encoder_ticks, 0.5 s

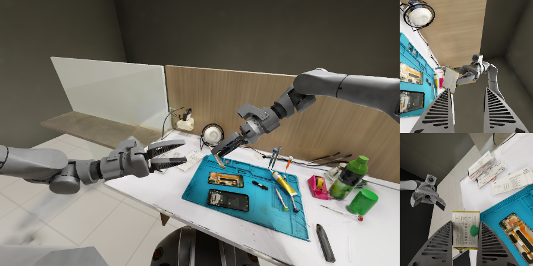R joints 0 -48 -88 -76 81 -64 56, 244 -37 192, -16 79 -60, 58 -41 -70, 58. L joints -20 73 151 -100 -132 22 -64, 190 91 236, 27 -96 6, -17 2 99, 75. Base. Camera -236 28 569, 86 1 -52, 1 -100 1
2051,1499,1050,1186,2974,1315,2680,58,1824,2879,3767,910,550,2293,1320,75,0,0,2048

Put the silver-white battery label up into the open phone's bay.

2147,1590,932,1196,2820,1369,2733,48,1810,2875,3773,939,575,2305,1338,78,0,0,2048
